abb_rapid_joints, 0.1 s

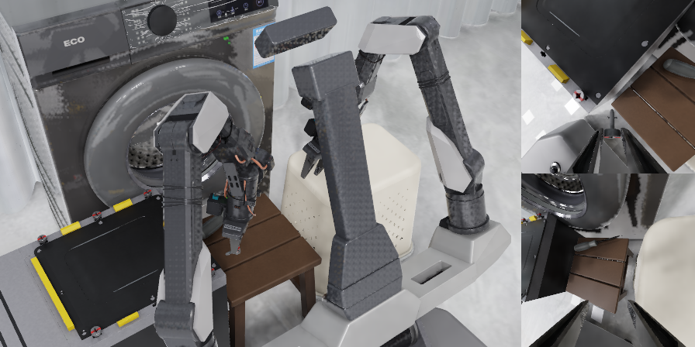R joints 25 100 -42 -5 10 15, 282 -160 443, 11 39 -91, 16 -92 -37, 42. L joints -54 118 -67 35 21 -96, 198 108 428, -6 16 -98, 67 -72 -16, 17. Camera -581 575 1467, 61 -42 -67, -56 -83 0
T_ROB_R: MoveAbsJ [25.1,100.3,-42.4,-4.8,9.8,14.8], vmax, fine, tool0;
T_ROB_R: g_MoveTo 41.6;
T_ROB_L: MoveAbsJ [-54.0,117.5,-66.6,34.5,20.6,-96.4], vmax, fine, tool0;
T_ROB_L: g_MoveTo 16.5;

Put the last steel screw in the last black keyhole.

T_ROB_R: MoveAbsJ [28.2,104.5,-46.9,-4.0,7.1,33.7], vmax, fine, tool0;
T_ROB_R: g_MoveTo 42.4;
T_ROB_L: MoveAbsJ [-44.5,108.1,-62.3,38.2,10.8,-79.1], vmax, fine, tool0;
T_ROB_L: g_MoveTo 0.0;
